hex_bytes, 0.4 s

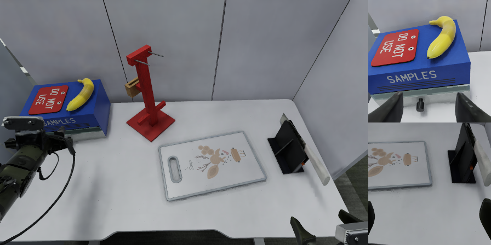R 284 474 111, -7 53 85, 99 -5 12, 100. L -390 464 350, -21 42 88, 97 21 13, 50. Camera 699, -1 78 63, 100 2 0

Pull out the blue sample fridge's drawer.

80080080080080080000066D7849B37C26D97A47EF
